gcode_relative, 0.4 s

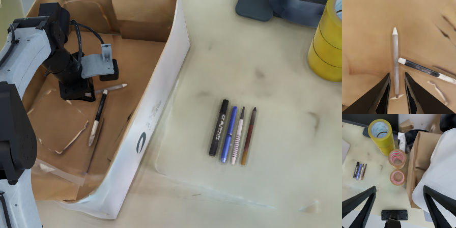R 274 -352 310, 50 1 -87, 0 -100 -1, 98. L 438 306 18, 2 -18 -98, -96 -29 3, 31. Camera 0 -1 855, 41 12 -90, 5 -99 -11

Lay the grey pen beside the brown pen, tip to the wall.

T1 G91 G1 X0.0 Y0.0 Z0.0 A0.0 B0.0 C0.0 S98.2
T2 G91 G1 X-0.1 Y-3.9 Z7.3 A-1.8 B0.3 C0.4 S0.0
